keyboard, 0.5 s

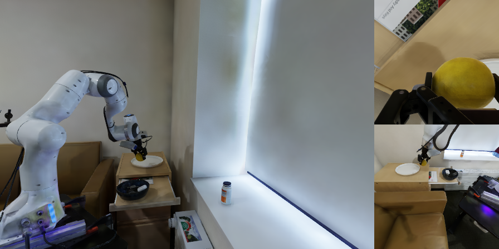R -328 462 1366, 14 94 32, -84 -5 54, 70. Camera 609, 0 15 99, 100 -3 0

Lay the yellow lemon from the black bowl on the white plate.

> d5 w71 i3 q12 l4 x41
